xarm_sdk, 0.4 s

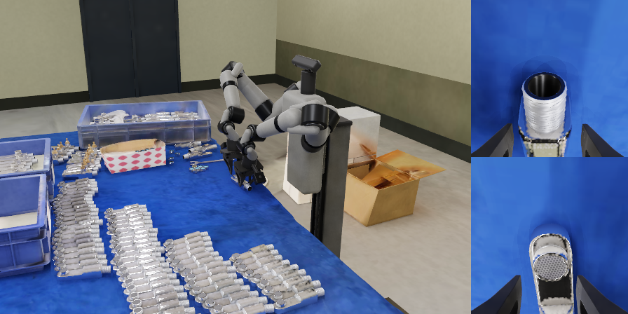R 286 -30 47, -1 11 -99, -100 -4 1, 34. L 275 56 28, 4 -31 -95, 99 13 0, 42. Camera 910 1703 780, -32 -88 -34, -94 34 0
right.set_servo_cartesian([285.7, -30.0, 46.7, 179.7, 6.5, -87.9])
right.set_gripper_position(322)
left.set_servo_cartesian([274.5, 55.7, 28.1, -180.0, 18.0, 97.4])
left.set_gripper_position(397)

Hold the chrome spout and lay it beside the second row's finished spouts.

right.set_servo_cartesian([285.7, -33.5, 45.3, 179.6, 5.7, -87.8])
right.set_gripper_position(321)
left.set_servo_cartesian([273.7, 55.8, 24.6, -179.8, 17.8, 97.8])
left.set_gripper_position(267)
